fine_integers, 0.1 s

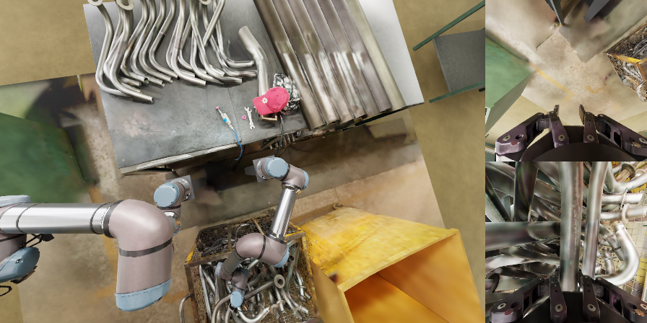R -872 89 -185, -52 -1 -85, -83 -20 51, 39. L -131 802 330, -34 38 -86, -71 -70 -2, 47. Camera 37 -23 992, 5 -12 -99, -24 -97 11
-87223,8888,-18516,21128,-17236,-5902,3948,-13084,80246,33004,-26135,10883,6973,4739

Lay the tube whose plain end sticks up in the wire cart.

-87127,8864,-18961,21110,-17256,-5863,1,-13078,80248,32992,-26141,10893,6964,4727
